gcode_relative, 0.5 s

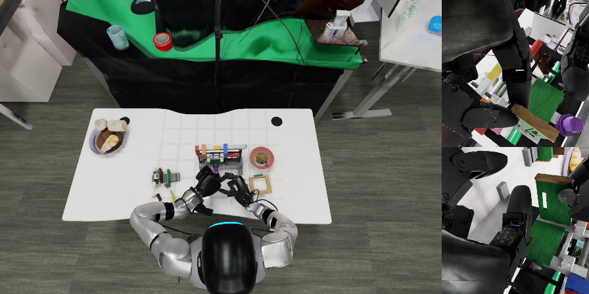R 273 4 98, 3 99 -16, 95 2 30, 23, tips -8 72 127, 1 104 125, -44 50 62. L 314 48 147, 77 14 -62, -17 98 1, 5, tips -13 -82 122, -11 -96 122, -52 -47 58. Camera 1 3 1077, 42 -2 -91, -8 -100 -2

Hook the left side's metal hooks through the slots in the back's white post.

T1 G91 G1 X0.0 Y0.0 Z0.0 A0.0 B0.0 C0.0 S27.5
T2 G91 G1 X-0.1 Y0.9 Z-0.4 A0.0 B-0.3 C0.2 S16.5
T2 M100 (thumb) -0.3 2.4 0.8
